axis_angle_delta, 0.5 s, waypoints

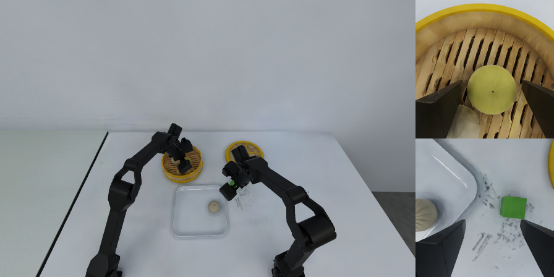R 335 -164 76, 23 21 -95, 68 -73 1, 64. L 494 65 46, 17 -38 -91, -91 -41 0, 69. Camera -83 -51 836, 68 0 -73, -1 -100 -1

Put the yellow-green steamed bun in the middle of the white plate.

right position: 2.2 -2.6 -0.1; rotation: 0.34 -0.33 -0.88 7.5; gripper: 6.4
left gripper: 6.9
